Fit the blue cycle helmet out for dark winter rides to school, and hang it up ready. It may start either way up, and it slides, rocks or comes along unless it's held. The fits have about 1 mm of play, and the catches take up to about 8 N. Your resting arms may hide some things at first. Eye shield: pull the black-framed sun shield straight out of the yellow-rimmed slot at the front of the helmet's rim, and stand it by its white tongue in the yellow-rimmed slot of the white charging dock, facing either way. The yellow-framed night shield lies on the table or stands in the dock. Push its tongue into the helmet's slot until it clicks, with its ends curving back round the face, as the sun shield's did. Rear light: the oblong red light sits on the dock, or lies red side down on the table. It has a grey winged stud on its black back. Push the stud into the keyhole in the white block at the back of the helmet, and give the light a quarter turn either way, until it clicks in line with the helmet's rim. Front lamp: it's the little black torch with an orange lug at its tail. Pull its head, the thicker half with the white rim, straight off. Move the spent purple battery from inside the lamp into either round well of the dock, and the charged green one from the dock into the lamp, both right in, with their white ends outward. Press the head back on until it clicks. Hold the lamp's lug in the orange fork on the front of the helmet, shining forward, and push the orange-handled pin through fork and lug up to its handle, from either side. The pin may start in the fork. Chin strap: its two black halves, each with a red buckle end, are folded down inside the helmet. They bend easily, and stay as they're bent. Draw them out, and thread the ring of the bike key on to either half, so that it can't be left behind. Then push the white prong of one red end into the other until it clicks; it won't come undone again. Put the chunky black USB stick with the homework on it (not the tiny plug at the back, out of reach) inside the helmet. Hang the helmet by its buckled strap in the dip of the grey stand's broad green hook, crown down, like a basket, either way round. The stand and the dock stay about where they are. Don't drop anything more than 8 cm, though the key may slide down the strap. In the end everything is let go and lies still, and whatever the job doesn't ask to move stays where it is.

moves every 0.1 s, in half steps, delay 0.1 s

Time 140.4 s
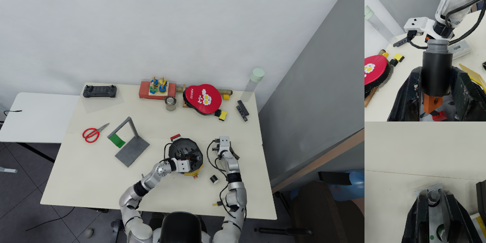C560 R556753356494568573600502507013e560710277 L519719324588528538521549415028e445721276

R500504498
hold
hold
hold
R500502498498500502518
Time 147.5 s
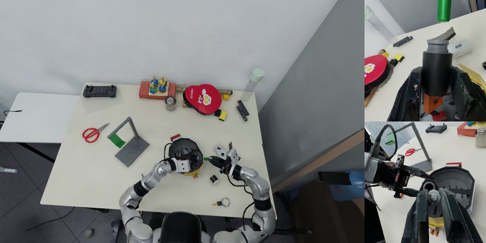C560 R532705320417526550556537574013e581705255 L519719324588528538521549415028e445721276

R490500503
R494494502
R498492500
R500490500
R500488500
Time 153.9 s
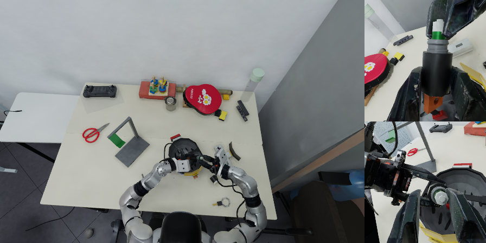C560 R522711322416524549554536576029e577711259 L519720325588528539521549415028e445721276

R506502506
R524486499
R540468492 L496502502
R549492483502506496500 L490510507496496504490
R545528477505510492500 L490510507
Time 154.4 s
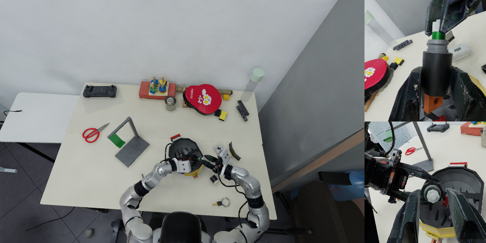C560 R527710321418526551557536574029e579710255 L520718324589527537520550416028e446721276

R537542476509512489500 L492508504
R535538478515512485508 L496504502
R537540478517512485508 L498504502
R535540480517510485505
R533540480517510485510
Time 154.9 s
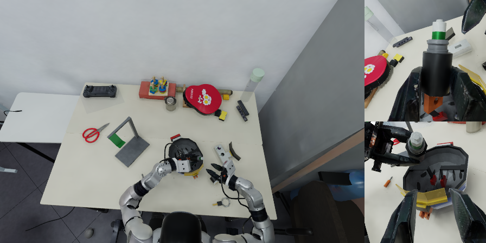C560 R535724314425532558566528569037e582714242 L520719324588528538520549415028e445721276

R533546480517510483509
R531546480515508485500
R531546482515508485509
R533552480513508485509
R531552478513506485505
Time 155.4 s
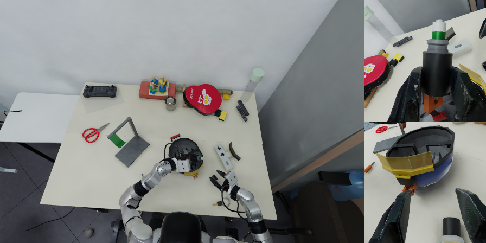C560 R542737308433534566574516566053e580718231 L520719324588528538520549415028e445721276

R529556478511506487509
R529560478509506487508
R527558478507506488500
R519538483505504490500
R513532485504502494500
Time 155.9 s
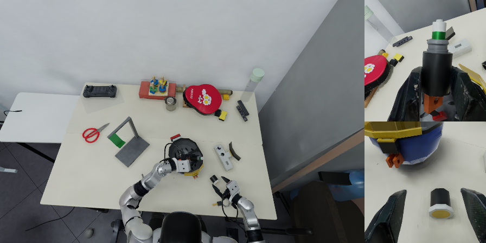C560 R548749304440535572578506562061e577721223 L520719324588528538520549415028e445721276

R513532485504502494500
R513534485504502494500
R511530485
R507524488
R507520488500500496500
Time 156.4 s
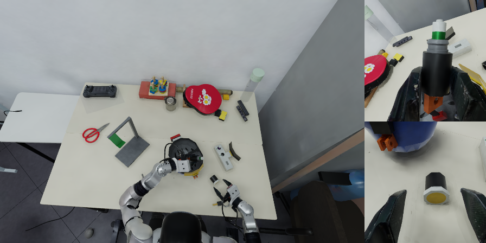C560 R550754302442534574579503561061e574723221 L520719324588528538520549415028e445721276

R505520488
R505518488500502498500
R505520488
R503516490
R502510492
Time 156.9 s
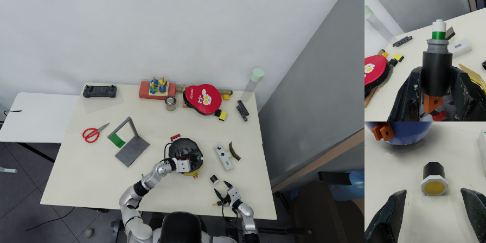C560 R552757301443534575580502560061e573724220 L520719324588528538520549415028e445721276

R500506492
R500502494
R498502494
R498504494
R498502494
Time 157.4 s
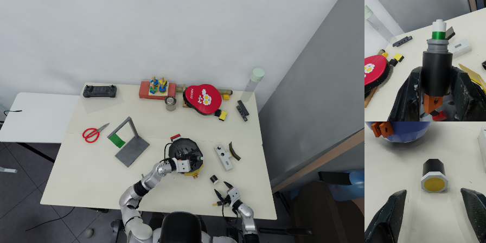C560 R552758301443535575580502560061e573724220 L520719324588528537520549415028e445721276

hold
hold
hold
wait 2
R495506514500502498500
R491512525500504498500
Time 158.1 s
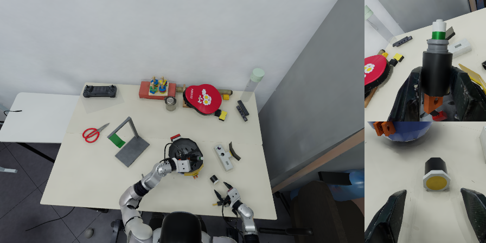C560 R551758301443535574580501560061e573725221 L520719324588528537520549415028e445721276

R490516527
R493520520498506500500
R495518516
R497512510
R495510510
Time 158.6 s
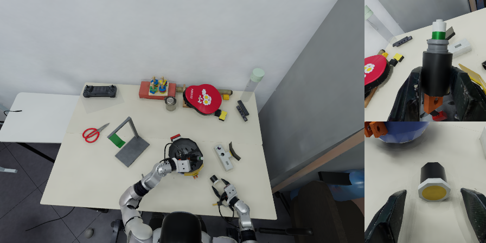C560 R549760305445535576581500558061e572727224 L520719324588528537520549415028e445721276

R493508510
R491508513
R491510513
R495508508498502500463
R496506504498502500463
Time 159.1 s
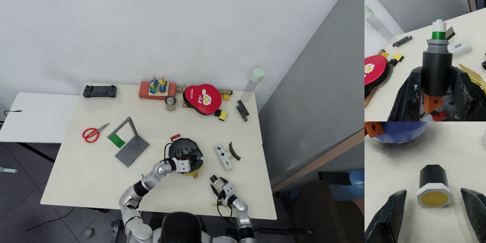C560 R548762308445535576581501558047e571729226 L520719324588528537520549415028e445721276

R498502502498500500477
R498502502500500500489
R498500502500500500489
R498502502500500500489
hold
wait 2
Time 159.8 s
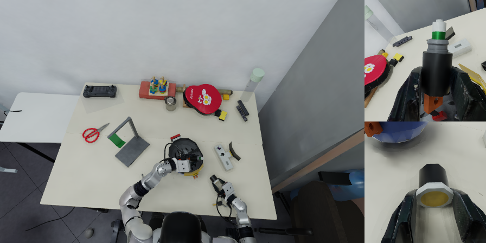C560 R547762308446535576581500558036e572728225 L520719324588528537520549415028e446720277

hold
R511476485 L513498483506508508490
R520452471 L528498466511516517490
R519448477 L526498466511514517490
R520454469504500504490 L528500468511512517490
R527468450 L534502464511514519490
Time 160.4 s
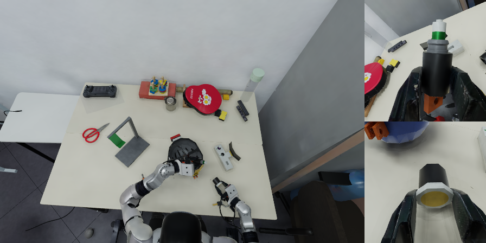C560 R551757302446537575582501558036e574723220 L524719319589534532509555417028e447718279

R531472446502498504490 L538500464511514519490
R525460448506496504490 L544508461511516519490
R523454443506496502490 L548514463511516519490
R519454445506496502490 L548514465511514517490
R517450447504494502490 L544526469513514517490
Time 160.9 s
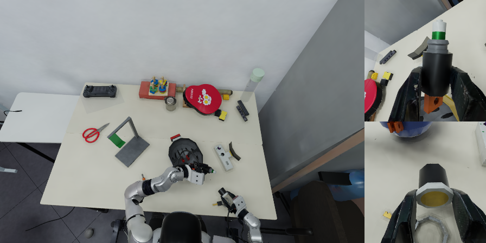C560 R556753287444538574581504559036e574715209 L535719309587543522490561422028e453715283

R517450443500492502490 L542536471513516519490
R515454443498490502490 L537536478515514517490
R497466486502494502490 L529550482517516519490
R481480523506498500490 L523566483519518521490
R482494525 L515550491515514515490
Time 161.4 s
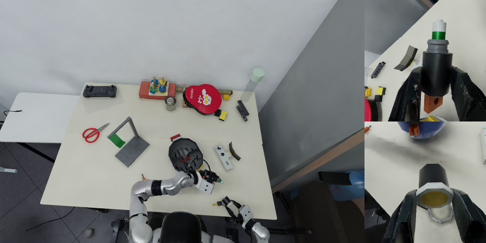C560 R557745281440537571577504563036e573708204 L543730303583553515470566431028e459714285

R491502509 L508548494515514513490
L502548496515514513490
L502550494515514515490
L500532498511508509490
L498526500508508507490
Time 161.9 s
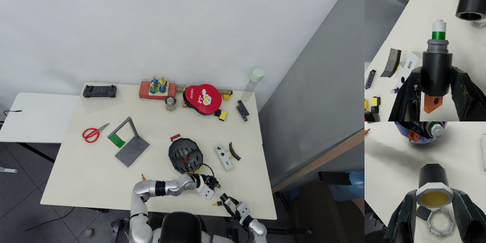C560 R556745282440537571577505563036e574709205 L543740300579561511457567440028e460714285

L498522500508508505490
L496526502508506507490
L496522502506504508490
L496518504506504506490
L496516502506504504490
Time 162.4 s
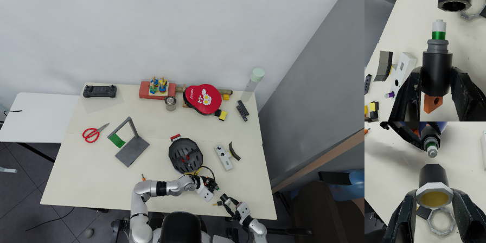C560 R556746282440538571577505563036e574709205 L542745300576564510450567445028e460714285

L498514500506504504490
L498516502506504506490
L498512504504502504490
L500504504
L502498504
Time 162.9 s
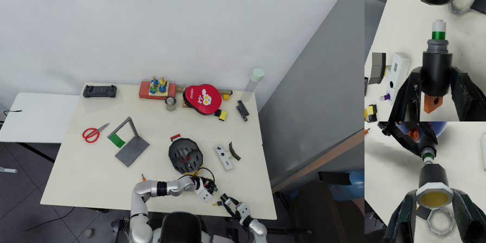C560 R556745282440538571577505563036e574709205 L542748299575566508447567448028e460715285

L500498506
L500498504
L502498504
L500498504
hold
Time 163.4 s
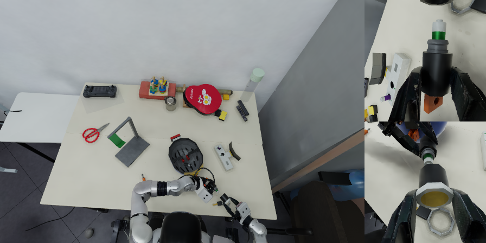C560 R556745282440538571577505563036e574709205 L542748299575566509447567448028e460715285

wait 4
R496500502
R492502502
R487504509
R481506515
R481508517
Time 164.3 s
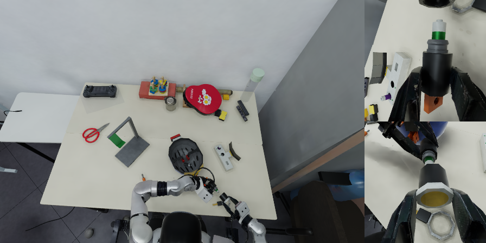C560 R554745283440537571578504563036e574709205 L542748300575566509447567448028e460715285

R483508513
R487508511
R487506511
R487506511
R487506511
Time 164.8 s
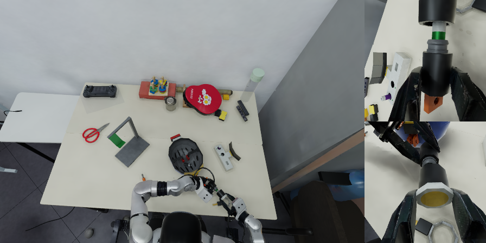C560 R551746287440537571578505563036e575710208 L542748300575566509447567448028e460715285

R488506507
R492506502
R496504500
R496504500
R498504500
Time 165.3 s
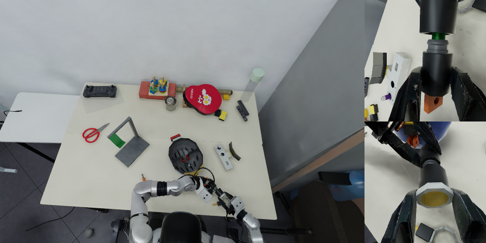C560 R550746288441537571578505563036e576711209 L542748300575566509447567448028e460715285

R498504500
R498502498
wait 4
R498500502
R496498504
R494500506
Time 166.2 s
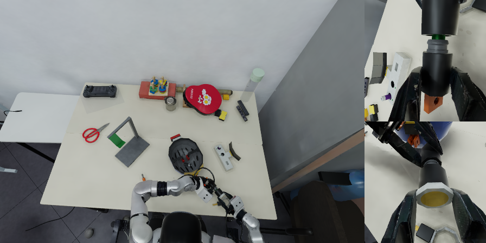C560 R550746288440538571578505563036e576711209 L542748300575566509447567448028e460715285

R491500509
R491502511
R489502513
R493502508
R491502509
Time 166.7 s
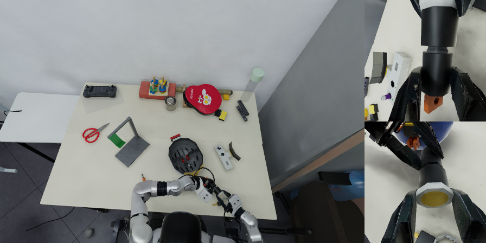C560 R548746290440538571578505563036e576713211 L541748300574566510447567448028e460715285

R489500511 L504500496
R491500509 L504498496
R494498504 L504498496
hold
hold
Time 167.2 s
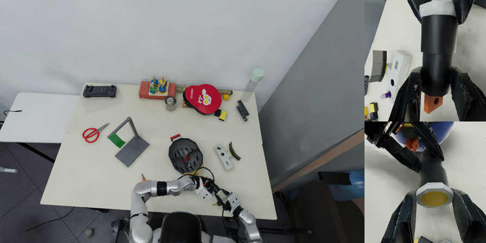C560 R547747291441538571578505562036e577713212 L541748300574566510447567448028e460715285

hold
hold
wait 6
L502500498500500500524
L502500498500500500524
L496502504500498500515
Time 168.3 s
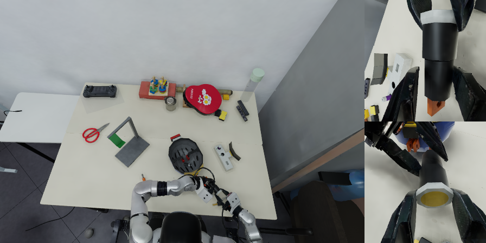C560 R546746291440538571577505563036e577713212 L543747298576565508447568450048e460715285

L491508513500494502500
L493506508
L494506504
L496506502
L476484497
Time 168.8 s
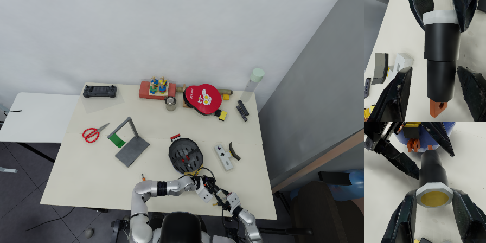C560 R546746291440538571577505563036e577713212 L542748300575565510447568449050e459714285

L453462493
L449454487
L459444482492492493500
L463434486487480487500
L471448490487482489500
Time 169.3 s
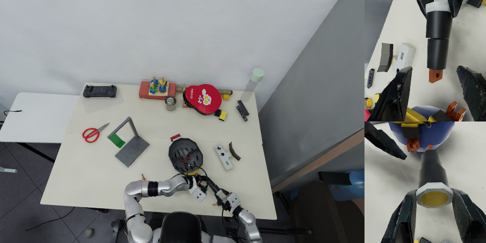C560 R547746291440538571578505563036e577713212 L532738300576564513453568443050e451711284

L468448496485478487500
L460446502483472485500
R484504475504510502490 L454446509483466483500
R471506450508520502490 L459450511485468483500
R465502450512518499490 L469464512489474487500
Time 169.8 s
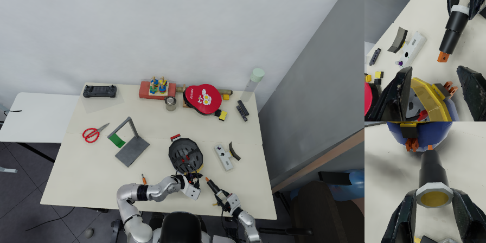C560 R546748287445537575582506557036e573714209 L523727300579557523475565428050e444711281

R448508473516516499490 L467470516489474489500
R433522488516520501490 L463474520487472489500
R435528488510516501490 L465480518489476491500
R455514491506506502490 L463482522487472489500
R476504493 L456484529487466487500
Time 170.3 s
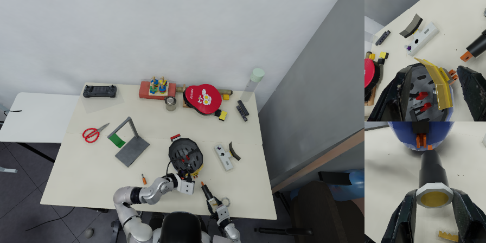C560 R536751284457530585589501545036e564717200 L516721304578552534495559420050e441713278

R486502495 L450488535485460485500
R488500497 L450492535485460485500
R488500497 L450500535485458487500
R488500497 L448506535485458487500
R490498497 L448514533485458487500
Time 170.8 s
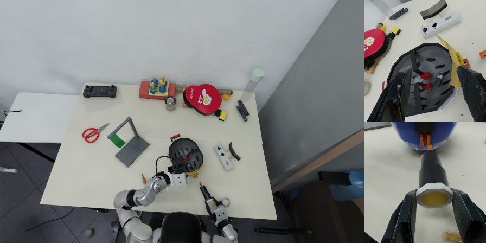C560 R535752283457529585589501545036e563718200 L506720312571548551527549417050e441718275

R494498498 L448518531487458489500
R496498500 L450522527487458489500e507526486
L449526525489456489500e505524486
L451532519487458489495
L453536515485460489495
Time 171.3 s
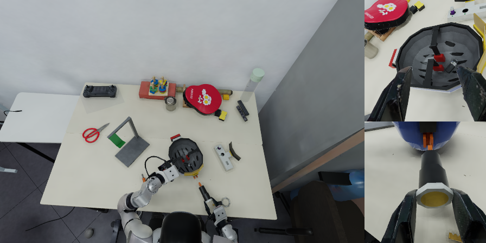C560 R535752283456529585589501546036e563718200 L494724318556546569559538428048e443725271

L454538509485460491500
L460540502485460489500
L462542496487462489500
L460542496487462489500
L458542495489460491500
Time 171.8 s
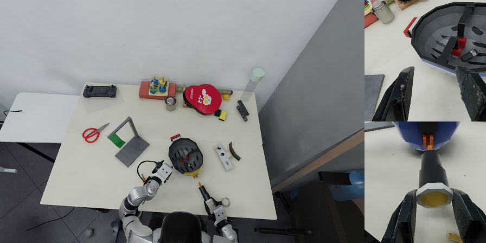C560 R535752283456529585589501546036e563718200 L484731320535548581582526449045e443730265

L459542490489460491500e496522460
L461542484489460491500e485516455
L465540482491462489500
L470542476491462487500
L466540474493460488495
